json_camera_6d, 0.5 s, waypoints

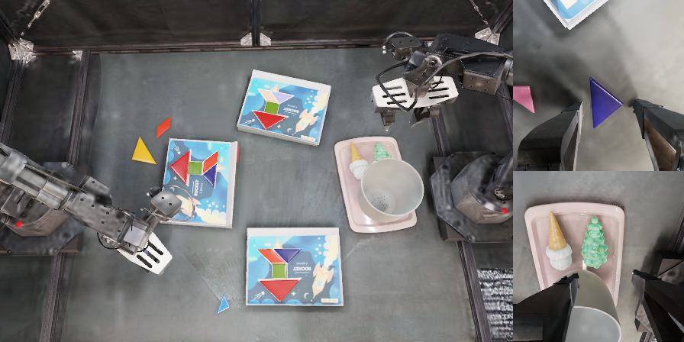R 291 -99 874, 2 39 92, 99 -11 3, 45. L -233 175 903, -1 37 93, 80 56 -21, 45. Camera 918, 0 -37 -93
{"right": {"position": [0.291, -0.099, 0.874], "rotation": [-0.117, -0.914, 0.387, 0.993, -0.114, 0.031], "gripper": 0.045}, "left": {"position": [-0.233, 0.175, 0.903], "rotation": [0.600, -0.742, 0.300, 0.800, 0.561, -0.213], "gripper": 0.045}}

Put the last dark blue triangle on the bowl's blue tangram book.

{"right": {"position": [0.291, -0.099, 0.874], "rotation": [-0.117, -0.914, 0.387, 0.993, -0.114, 0.031], "gripper": 0.045}, "left": {"position": [-0.232, 0.176, 0.904], "rotation": [0.598, -0.742, 0.303, 0.801, 0.562, -0.205], "gripper": 0.013}}
